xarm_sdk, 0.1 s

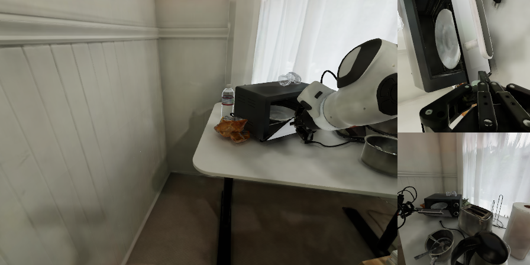R 451 240 144, 84 -12 -53, -53 8 -85, 0. Camera -93 667 416, 88 -15 -45, -17 -98 -1
arm.set_servo_cartesian([450.9, 239.7, 143.8, -122.2, 0.2, -98.2])
arm.set_gripper_position(0)

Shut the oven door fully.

arm.set_servo_cartesian([486.3, 248.0, 174.8, -123.1, -0.1, -98.4])
